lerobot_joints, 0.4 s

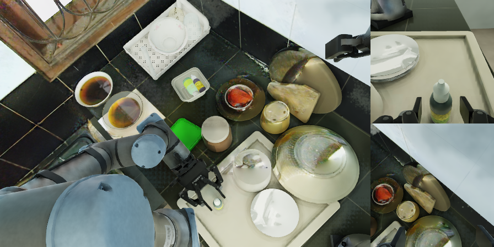R joints -42 -54 -110 -89 72 45, 362 -226 419, 42 0 -91, 0 -100 0, 88. L joints -77 -87 -148 -84 64 159, 137 80 47, -57 -57 -59, -70 71 0, 51. Camera 11 -17 887, 41 22 -89, 8 -97 -21
{"right_j1.pos": -42.0, "right_j2.pos": -54.4, "right_j3.pos": -109.7, "right_j4.pos": -88.7, "right_j5.pos": 71.8, "right_j6.pos": 45.4, "right_grip.pos": 100, "left_j1.pos": -77.3, "left_j2.pos": -87.4, "left_j3.pos": -148.1, "left_j4.pos": -83.7, "left_j5.pos": 64.3, "left_j6.pos": 159.4, "left_grip.pos": 58}

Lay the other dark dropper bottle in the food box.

{"right_j1.pos": -42.0, "right_j2.pos": -54.4, "right_j3.pos": -109.7, "right_j4.pos": -88.7, "right_j5.pos": 71.8, "right_j6.pos": 45.4, "right_grip.pos": 100, "left_j1.pos": -77.8, "left_j2.pos": -87.6, "left_j3.pos": -148.5, "left_j4.pos": -83.0, "left_j5.pos": 63.9, "left_j6.pos": 159.0, "left_grip.pos": 0}
